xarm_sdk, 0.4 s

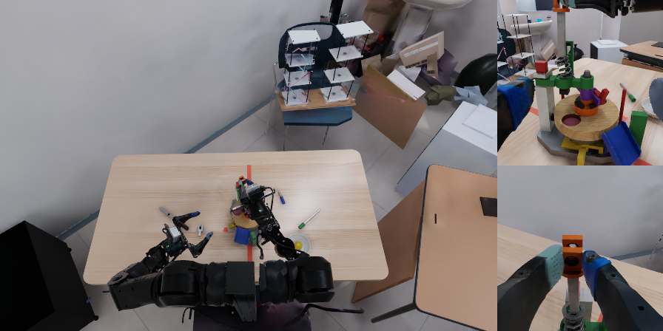R 370 10 284, 92 39 -9, 39 -92 0, 16. L 243 152 222, 54 -82 19, -84 -54 1, 83. Camera -131 -18 1224, 52 1 -86, -2 -100 -2
right.set_servo_cartesian([369.7, 9.8, 284.2, 178.0, -84.9, 25.2])
right.set_gripper_position(146)
left.set_servo_cartesian([243.4, 151.6, 221.7, 1.6, -79.1, 121.4])
left.set_gripper_position(760)

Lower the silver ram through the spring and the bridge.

right.set_servo_cartesian([368.4, 10.5, 267.7, 182.3, -83.9, 21.0])
right.set_gripper_position(0)
left.set_servo_cartesian([243.4, 151.6, 221.7, 1.5, -79.2, 121.5])
left.set_gripper_position(762)
